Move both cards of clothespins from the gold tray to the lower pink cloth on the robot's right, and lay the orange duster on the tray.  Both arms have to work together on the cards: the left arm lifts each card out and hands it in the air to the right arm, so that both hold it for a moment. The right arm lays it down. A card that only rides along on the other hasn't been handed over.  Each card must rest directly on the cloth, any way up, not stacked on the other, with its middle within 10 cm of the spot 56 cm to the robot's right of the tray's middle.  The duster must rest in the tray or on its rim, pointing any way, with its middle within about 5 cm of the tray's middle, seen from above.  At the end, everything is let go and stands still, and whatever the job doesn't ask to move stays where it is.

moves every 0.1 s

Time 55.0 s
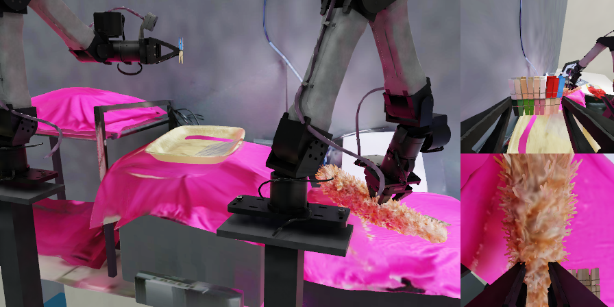C514 R581586475487593534593500536021 L466503549600499505505498400072

R498440499501502500500
R490436498500504502500
R482434498499506504500
R470437501499507505500
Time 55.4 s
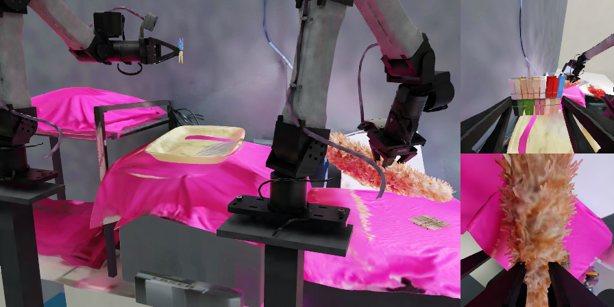C514 R582565475492592537595495532021 L466503549600499505505498400072

R461439505499508505500
R448450512498508505500
R443458516498510505500
R446472516498510504500
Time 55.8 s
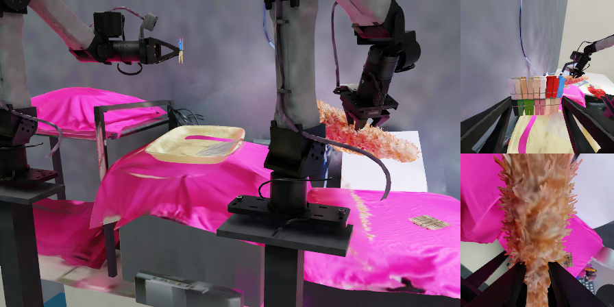C514 R566548481491591539596497529021 L466503549600499505505498400072

R454484512497512504500
R460493510497512503500
R474500505496511502500
R475500507497510500500
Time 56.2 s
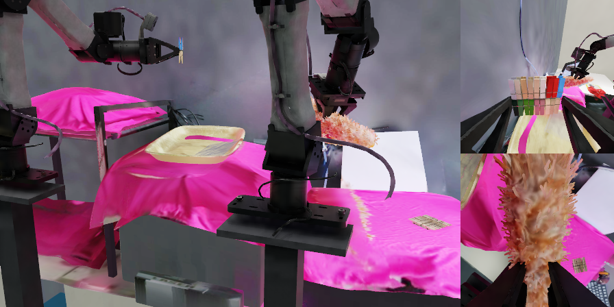C514 R552543486489592538597502524021 L466503549600499505505498400072

R474499510498511499500
R466498515499510498500
R476497513501509497500
R480497516502510496500
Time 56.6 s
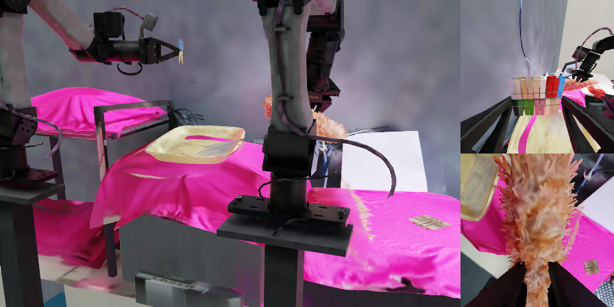C514 R540543489489593536598504520021 L466503549600499505505498400072

R479497519502511496500
R472496523503510496500
R480495521504509496500
R483494525505511496500
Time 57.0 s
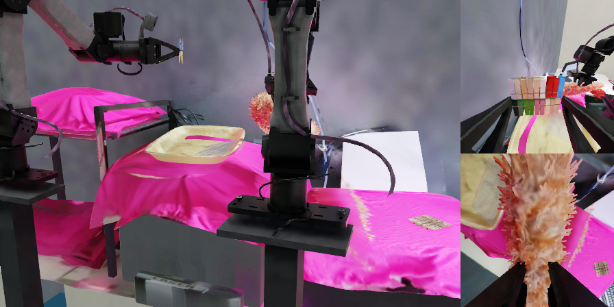C514 R529543492490593534599504516021 L466503549600499505505498400072

R482494530505512496500
R474493536506510496500
R482492533506509496500
R483492534507510496500
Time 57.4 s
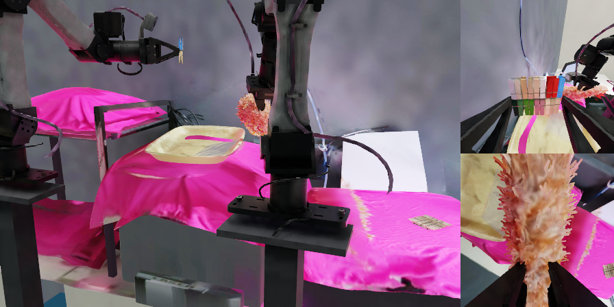C514 R519543497492594534599504512021 L466503549600499505505498400072

R481492537507511496500
R473493541507510496500
R480493536507509497500
R481493535508510497500
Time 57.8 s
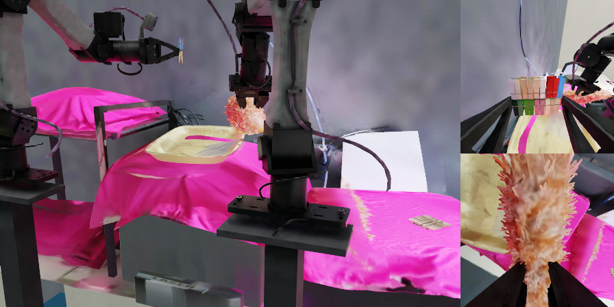C514 R510542505495594534600503507021 L466503549600499505505498400072

R480492536508510497500
R471492540508509497500
R477493535507508497500
R478495534507509497500
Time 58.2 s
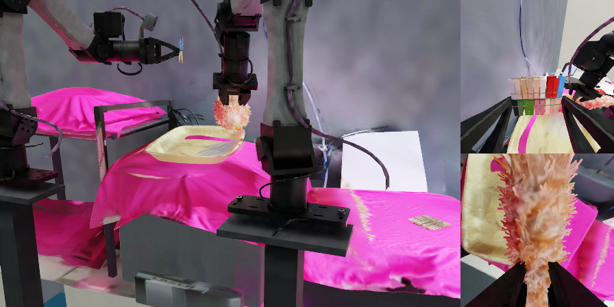C514 R500542512496594535600503502021 L466503549600499505505498400072

R478497535507509496500
R472499538506509496500
R478499530506508496500
R481503528505508496500
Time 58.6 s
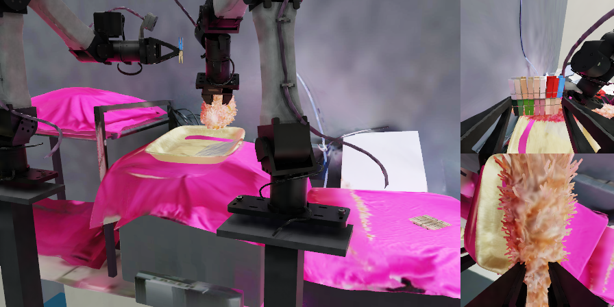C514 R491542520498593536600503498021 L466503549600499505505498400072

R484505526505508496500
R482506528506507496500
R483506525505506496500
R491502520506505496500
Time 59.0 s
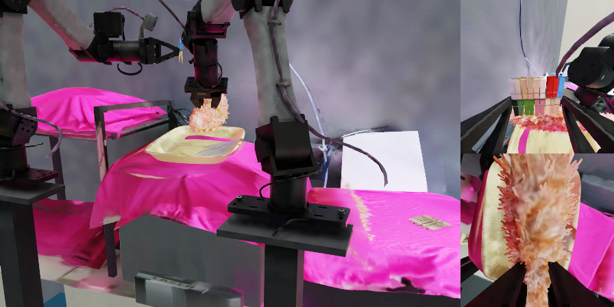C514 R484545525500593536600503494021 L466503549600499505505498400072

R494502519506505497500
R497504517506505496500
R495505518506504496500
R494506517506503496500
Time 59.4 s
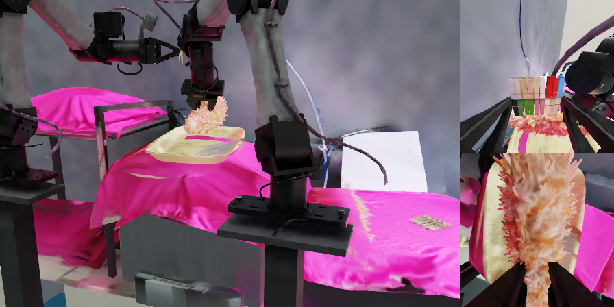C514 R483547527501593535600502491021 L466503549600499505505498400072

R494504517506503497500
R495502518507503497500
R495503518508503497500
R496504517507502497500
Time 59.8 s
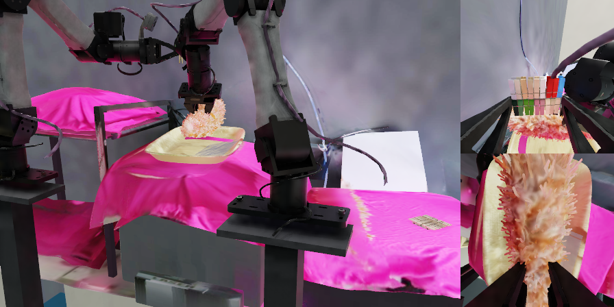C514 R481549528501594535599502490021 L466503549600499505505498400072

R497503516507502497500
R499502515507502497500
R500500514507502497500
R500499514507502497500
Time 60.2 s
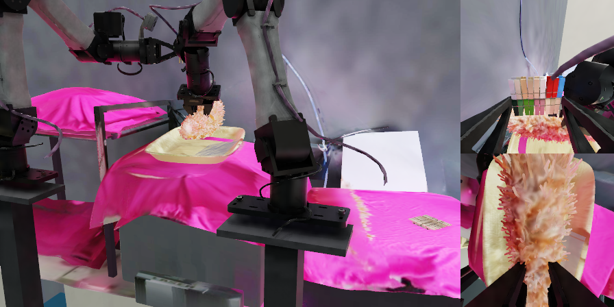C514 R481550528501594535599502490021 L466503549600499505505498400072

R500499513507502496500
R500499513507502496500
R500499513507502496500
R500500513506502497500
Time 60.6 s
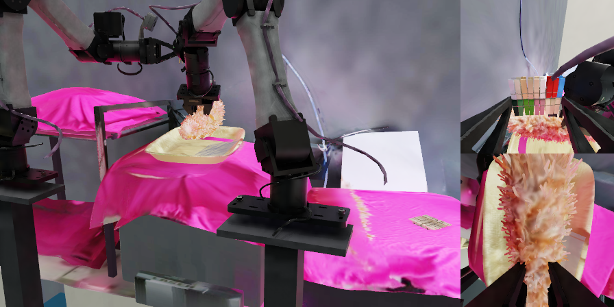C514 R480550528502593536599502490021 L466503549600499505505498400072

R501499513506502497500
R501500512506501497500
R501499511505501497500
R501499510505501497500
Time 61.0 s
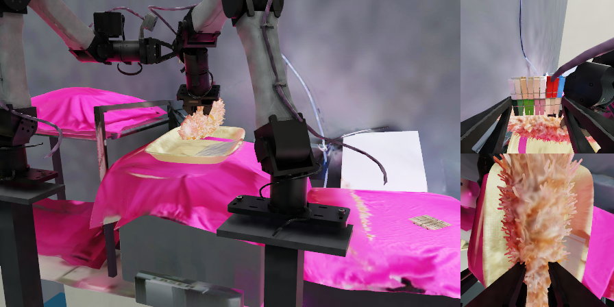C514 R480550529502593537599502489021 L466503549600499505505498400072

R501499509504501497500
R501499509504501497500
R501499509504501498500
R501499509504501498500
R500499509505501498500
R500499509505501498500
R501499508504501498500
R501499508504501497500
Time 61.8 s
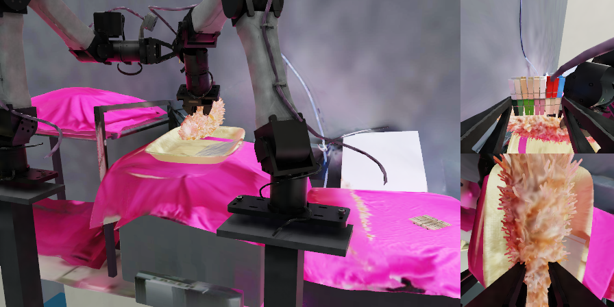C514 R480550530503593538599502489021 L466503549600499505505498400072

R501499507504501497500
R501499507504501497500
R501499507504501497500
R501499507504501497500
R502499507504501497500
R501499507503501498500
R501500506
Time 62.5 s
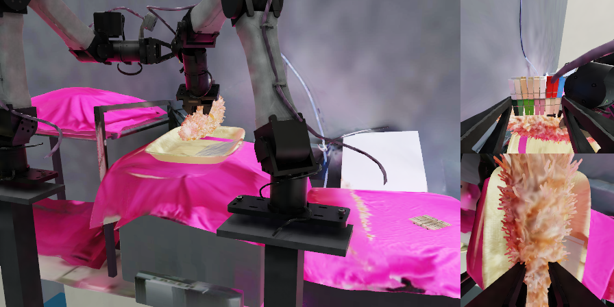C514 R480549530504592539599500489021 L466504549600499505505498400072

R501501505
R500500505
R500499505
R500498505
R500501505
R500503506
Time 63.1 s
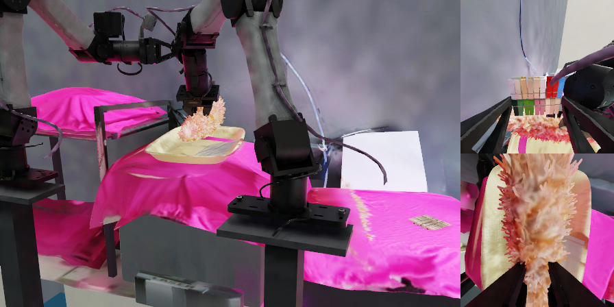C514 R480550530505592539599500489021 L466504549600499505505498400072

R499508506503500499500
R499513506503501499500
R500517506503501499500
R500521504
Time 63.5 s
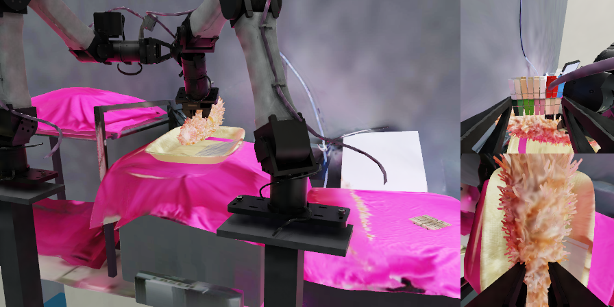C514 R480552532505591542599500489021 L466504549600499505505498400072

R501519504
R500516503
R500510503
R501507501
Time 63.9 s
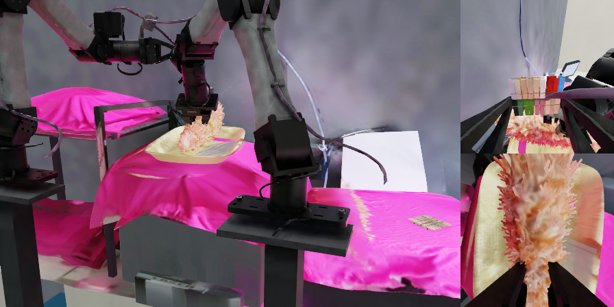C514 R479555533505591542599500488021 L466504549600499505505498400072

R502506500501500498540
R502506499501500498540
R502507498500500498538
R503507497499500498516
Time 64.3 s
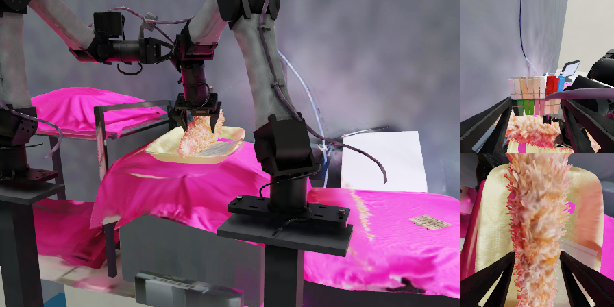C514 R479555534505590544599500488071 L466504549600499505505498400072

R503507496499500498508
R503507496
R503508496
R503508496
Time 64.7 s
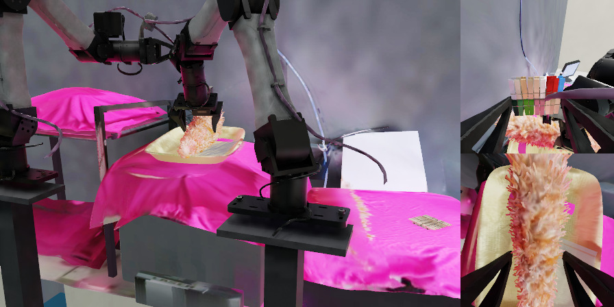C514 R479555534505589544599500488075 L466504549600499505505498400072

R503503495498500499515
R503498494498500498515
R504485493498500499508
R504471492
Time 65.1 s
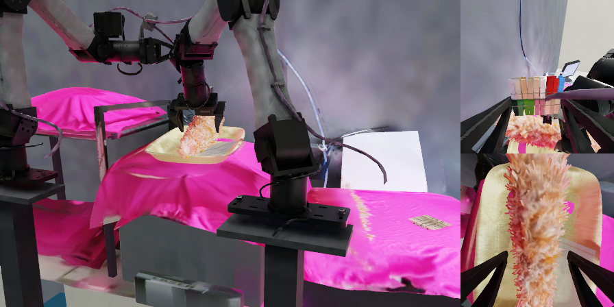C514 R479554534506590543599499488089 L466504549600499505505498400072

R504458493499500503500
R505450493500500507500
R507453493500499514500
R508458494500499520500
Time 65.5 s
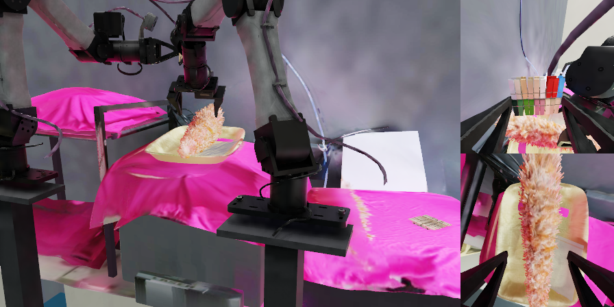C514 R479543533499589545599507489089 L466504549600499505505498400072

R511465496500499524500
R508470497500498526500
R503474496500496528500
R499474497501495529500
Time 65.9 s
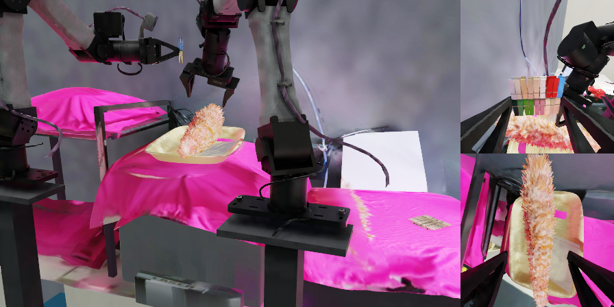C514 R484534534480587545595529487089 L466504549600499505505498400072

R498472498502495530500
R498470499503496531500
R497467500504496531500
R495466500505496531500
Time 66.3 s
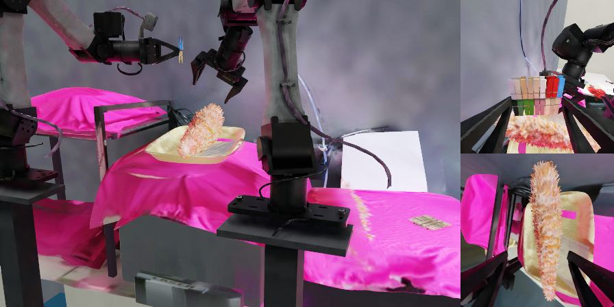C514 R487529536458578546584553487089 L466504549600499505505498400072

R492465502505495531500
R489464502505495532500
R487463504506495532500
R485463504506495532500
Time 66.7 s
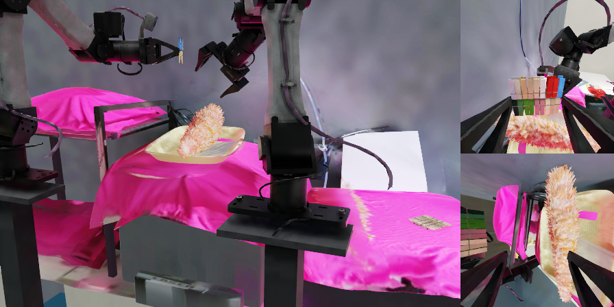C514 R486523538438563547566574488089 L466504549600499505505498400072

R485462504506495532500
R486459505507495532500
R487459506507496532500
R488459506507496531500
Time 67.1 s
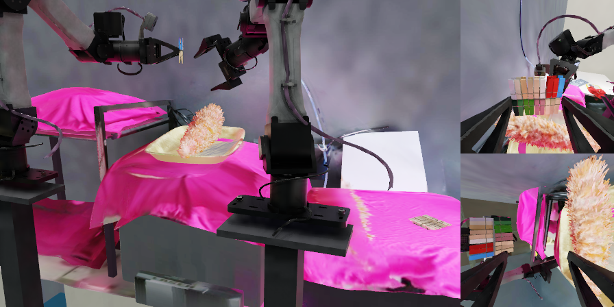C514 R482516541423542548542590490089 L466504549600499505505498400072

R489459506507496531500
R491459507507496531500
R493464506507496528500
R494469506506496526500
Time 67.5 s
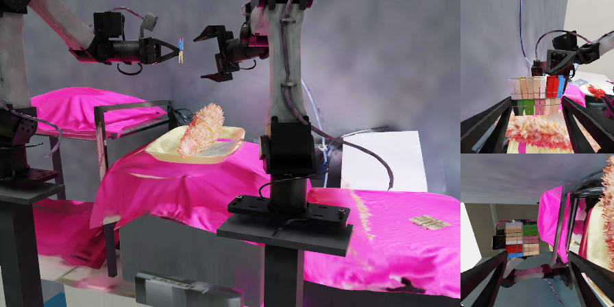C514 R479507544415517549516599493089 L466504549600499505505498400072

R496478504505496520500
R498483502504496515500
R500488499504497509500
R501492497504497505500
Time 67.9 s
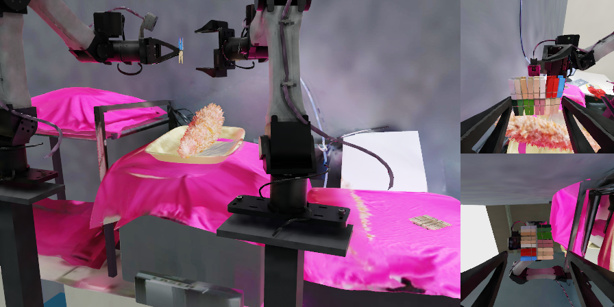C514 R478502546413503549501600496089 L466504549600499505505498400072

R502498496503498502500
R502503496
R502505496
R502506497
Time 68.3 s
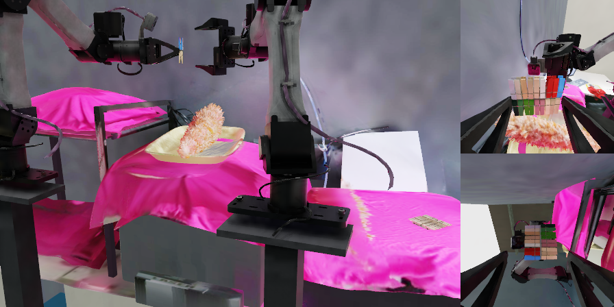C514 R478500546413501549500600497089 L466504549600499505505498400072

R502505497
R502505497
R502506497
R503505497
R503506497
R503506497
R502506497
R502506497
R502506497
R503506497
R503506497
R501505497
R502503499
